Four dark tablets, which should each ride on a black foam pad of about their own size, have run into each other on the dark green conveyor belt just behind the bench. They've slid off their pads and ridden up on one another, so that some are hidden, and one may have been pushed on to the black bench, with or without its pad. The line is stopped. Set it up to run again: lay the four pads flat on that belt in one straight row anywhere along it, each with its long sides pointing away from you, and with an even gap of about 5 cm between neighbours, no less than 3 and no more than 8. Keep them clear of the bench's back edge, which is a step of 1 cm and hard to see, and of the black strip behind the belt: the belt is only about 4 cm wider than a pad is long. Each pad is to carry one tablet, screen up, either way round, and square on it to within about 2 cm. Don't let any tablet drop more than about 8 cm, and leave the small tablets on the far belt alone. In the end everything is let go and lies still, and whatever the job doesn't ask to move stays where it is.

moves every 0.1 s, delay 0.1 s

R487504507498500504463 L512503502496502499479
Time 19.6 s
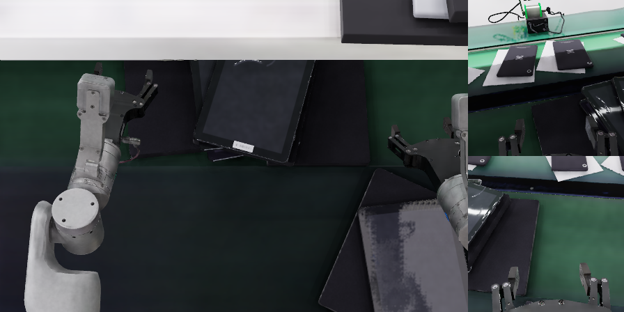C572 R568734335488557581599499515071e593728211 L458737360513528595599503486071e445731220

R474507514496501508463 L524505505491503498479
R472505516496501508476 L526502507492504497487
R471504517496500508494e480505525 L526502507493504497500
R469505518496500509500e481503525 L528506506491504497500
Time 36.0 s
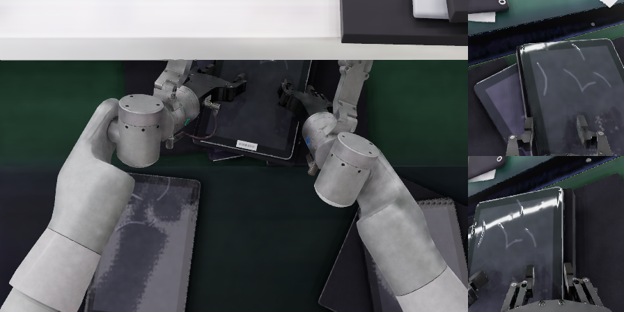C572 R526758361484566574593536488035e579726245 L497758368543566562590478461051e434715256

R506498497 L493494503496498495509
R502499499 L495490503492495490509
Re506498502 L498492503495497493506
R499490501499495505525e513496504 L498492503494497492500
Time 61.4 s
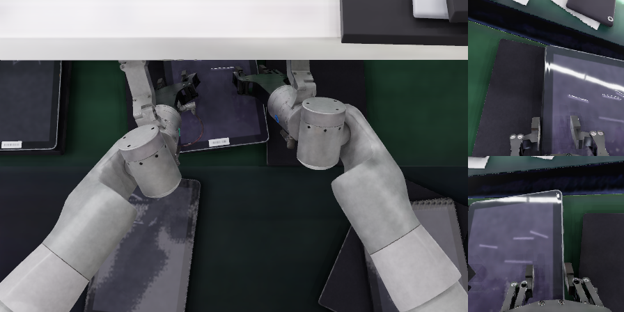C572 R506760370466567566594528520036e570720257 L475761367503566575594472521036e426714253

R467500498500500502500e488492510 L482502502500503499500
R466502501500502501500 L480505503500505498500
R466505499 L479510503
R473507498 L487512501e498502495
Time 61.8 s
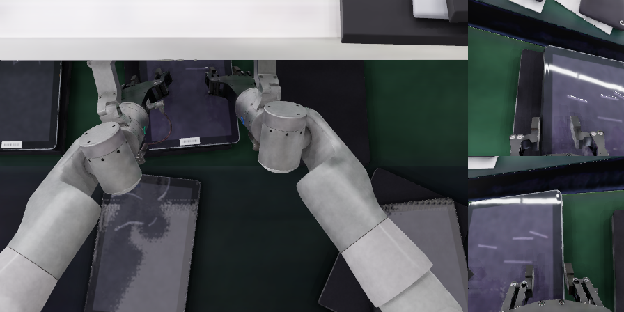C572 R494763370469566568595529515036e563717260 L462762369507566575594472517036e419711250

R485506499e499494508 L500510500e503505497
R491503499e504494508 L505508499
R496501500 L509505499
R497503499 L509504499
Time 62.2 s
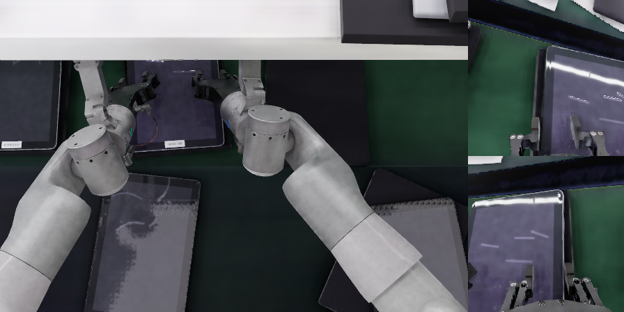C572 R489765370468566568594529516036e561715262 L458766369506566575594472517036e419711249

R499502499 L507502499
R501502498e509497505 L505501498
R506500499e514496506 L500500498
R511499500 L495499498
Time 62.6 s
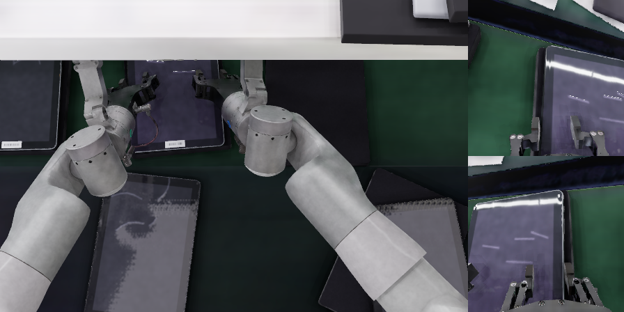C572 R490765370467565568594531516036e563714263 L458766369507566575594471516036e418711249

R509491500498496502524 L496490498499501495524
R506484500495492506525 L497483499498500492524
R507485503495491508516 L495487501498499491516
R508492504495492508500 L496495501498498490500
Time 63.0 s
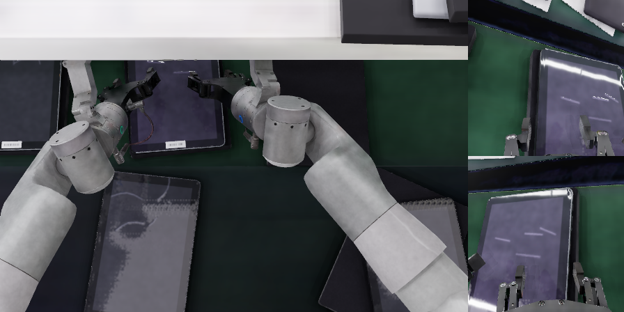C572 R489761368456566561589538524058e569713265 L459761368515566574591462515058e416710248

R509499503497496504500e513492508 L495500500499498495500
R509501504e508495505 L495503499
R506502503 L496503499
R504502502 L496503499
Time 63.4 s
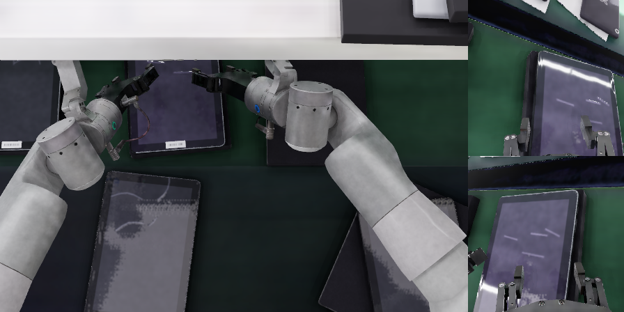C572 R490759369448565556585544528059e573711268 L459760369519565573588456517059e416710247

R504502501 L496503499
R504502501 L497502500
R503502501 L498501500
R502501500
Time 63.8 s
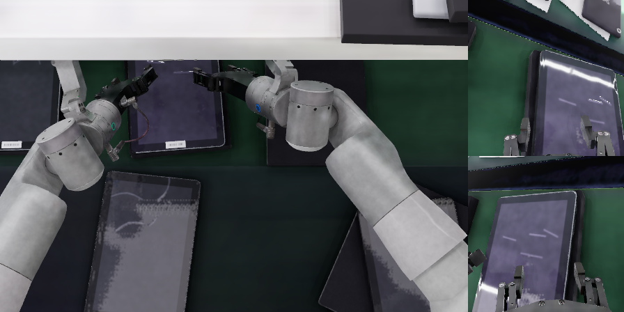C572 R491760369449565556585544527059e573711268 L458761368518566573588457517059e415710247

hold
hold
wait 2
R499513501 L499512501
R497526501 L498524501
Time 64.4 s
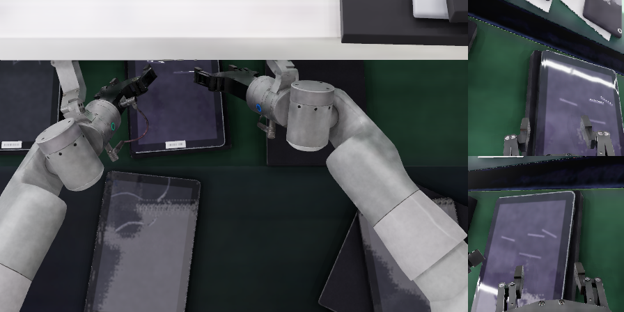C572 R491760369449565556586544527059e573711268 L457761369518565574589457517059e416710247

R496522499 L502523499
R496511498 L504513498
R492504499 L509505500
R488502499 L513503500
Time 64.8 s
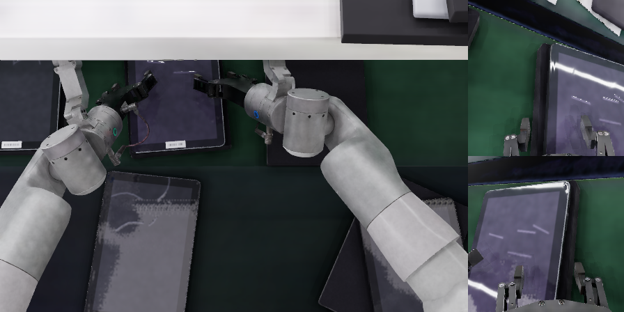C572 R490767369449565556586544527059e570711268 L457768369517566574589457518059e417711247

R488500499 L511501500
R491498499 L509499501
R492494498e502495505 L508495500
R493490498e505494505 L507491500
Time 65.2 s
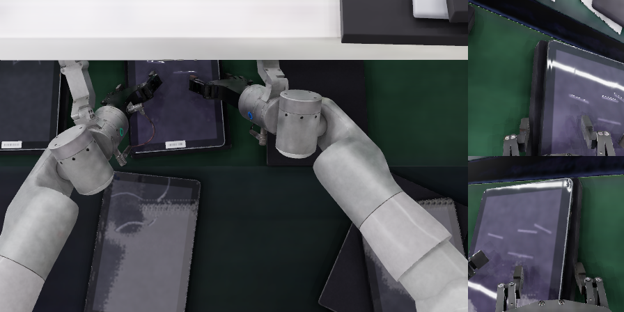C572 R489768370450566556587543526061e568710268 L459768369516566573589458519060e418711248

R481489497501502500500 L495491502500505499500
R468489498501506501500 L483492505500509498500
R457493494500506503500 L471496507501508499500
R458497493500507503500 L473498507501508500500
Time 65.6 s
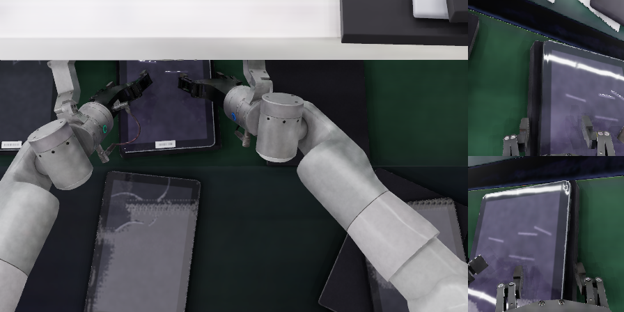C572 R483767369455567560589541520061e565710269 L453767369522566571590457512061e415709248

R472501495500503502500 L487502504500505500500
R483503495 L498505502
R494502496e503496505 L503505499
R497500496e507496505 L501503499
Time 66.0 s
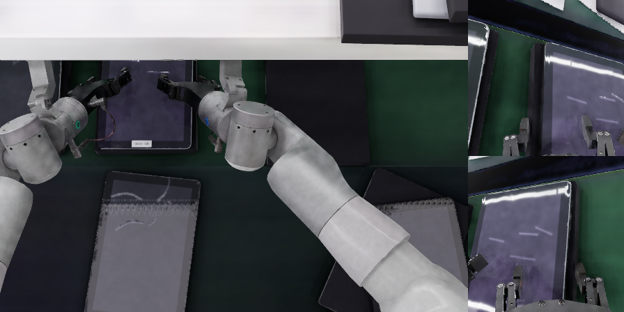C572 R477768369458566563589543515061e558709268 L447768371525566571590458507061e413706249

R502499496 L496500499
R507497497 L492499499
R506487498 L493488500
R504478500 L497477500
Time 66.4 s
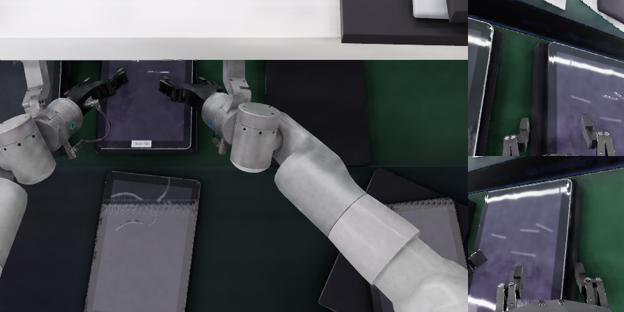C572 R478766368456566562589543517060e562709269 L445767371526566570590457507061e412705249

R516471499501500499500 L516467500501501500489e499501497
R532471499 L531465498501502501489e505506499
R540485499502500498500e540500498 L542478496501502500493
R540497498e537500496 L540490496
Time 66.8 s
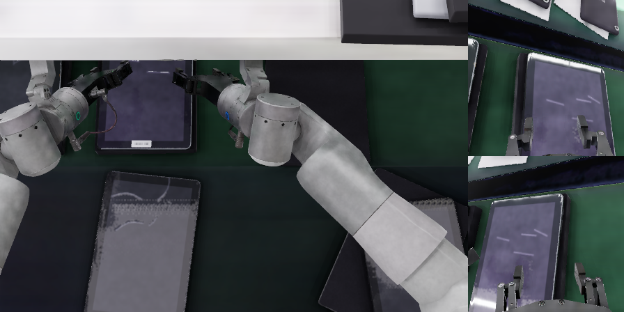C572 R486756367457566562589542517060e571710269 L451756370525566570591459506051e412706248

R539501497501500497500 L540496495
R538501497 L540498496500502500500
R537502497501500498500 L540500496
R538503497 L540499496501502501500
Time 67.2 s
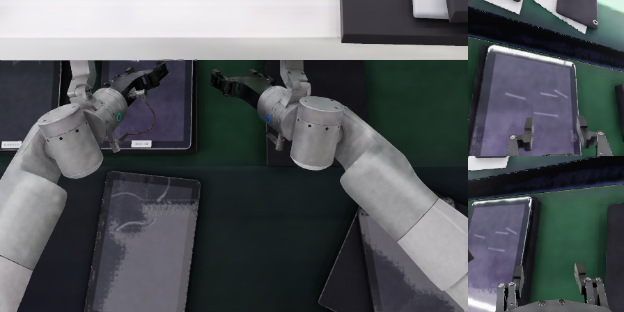C572 R501756366459566563590539518060e584710266 L466754369525566570591459505050e417709250

R537503496501500498500 L540499496
R538503497 L540500495
R537503497501500498500 L539501496500502500500
R538504497e522501485 L540502496
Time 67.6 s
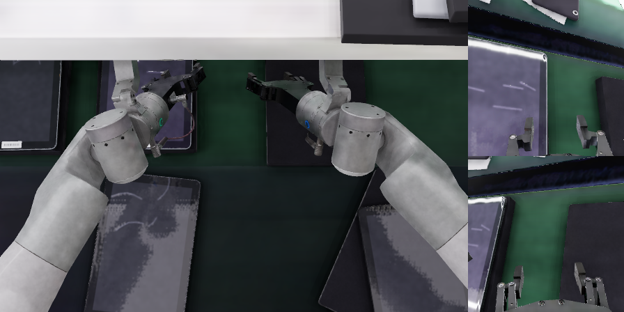C572 R516756365460566564591537519060e595709262 L481755367525566570592460504050e424713252

R538504497501500498500e521501484 L539503496501501501500e526511504
R538505496501500498500 L539504496e527511504
R537504496501500498500 L539506495
R538504497501500497500 L537506495500501501500
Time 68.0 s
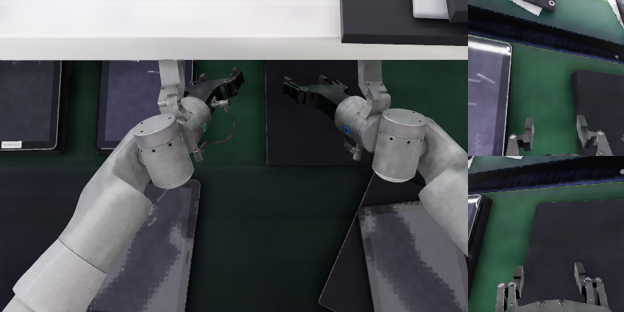C572 R530758363461565565592534520060e604709256 L496756366525566571592462503050e434716254

R534504497 L535506496
R523503498 L524503497
R518505498501500499500 L517506498
R516506498 L515508499500501501500
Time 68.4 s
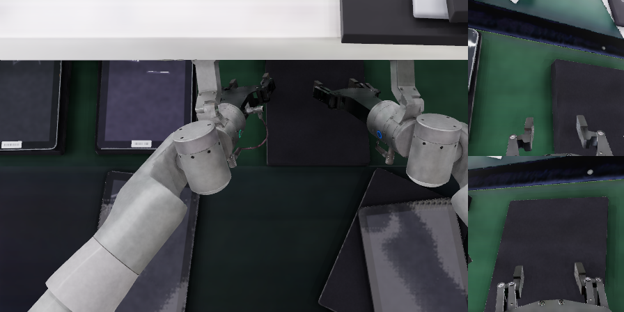C572 R542759363463566566593532521060e611706253 L507758365525566571593462502050e441718256

R516507498 L517508498
R513506499500501499500 L514505499
R511505500 L511505499
R509504500 L509504499
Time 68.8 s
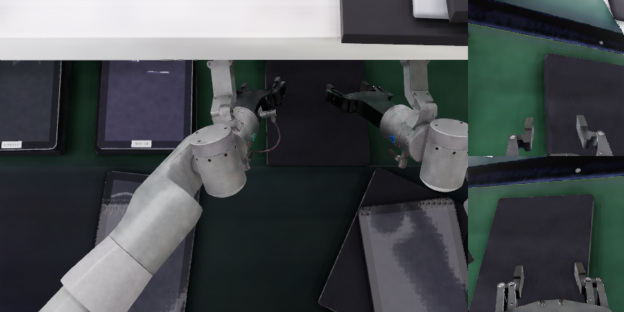C572 R547761362463565566593531521060e613705251 L512762364525566571593463502050e445718257

R508504500500500499500 L508503499
R508504499 L509503499
R507504499 L509503499501501500500
R507504499 L508502499
